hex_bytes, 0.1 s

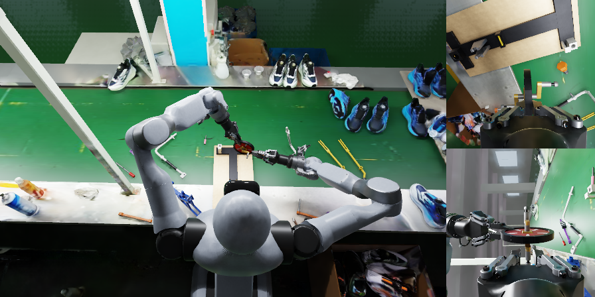R 140 1059 653, -96 1 28, 1 100 -2, 21. L 75 1027 694, 49 86 -16, 29 1 96, 12. Camera 1330, -1 84 54, 100 1 0

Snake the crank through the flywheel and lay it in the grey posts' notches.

8027FE7D0800800800C1E800800800800800800FFF
